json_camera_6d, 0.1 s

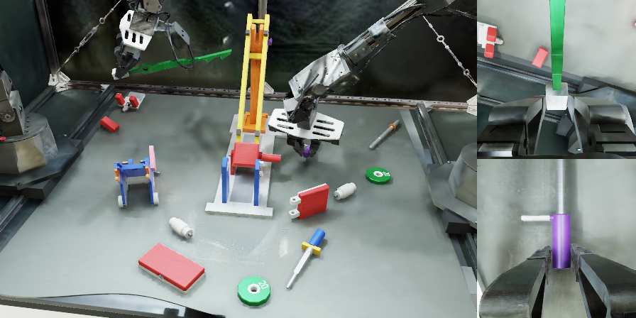R 153 -14 1024, 18 49 85, 91 23 -33, 13. L -259 -195 1007, -38 72 58, 12 66 -74, 21. Camera 587, 0 -83 -56
{"right": {"position": [0.153, -0.014, 1.024], "rotation": [0.361, -0.840, 0.406, 0.915, 0.234, -0.329], "gripper": 0.013}, "left": {"position": [-0.259, -0.195, 1.007], "rotation": [0.916, 0.215, 0.338, 0.117, 0.664, -0.738], "gripper": 0.021}}

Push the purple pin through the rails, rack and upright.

{"right": {"position": [0.153, -0.014, 1.024], "rotation": [0.360, -0.840, 0.406, 0.915, 0.233, -0.330], "gripper": 0.000}, "left": {"position": [-0.230, -0.243, 1.002], "rotation": [0.900, 0.420, 0.116, -0.260, 0.731, -0.631], "gripper": 0.000}}
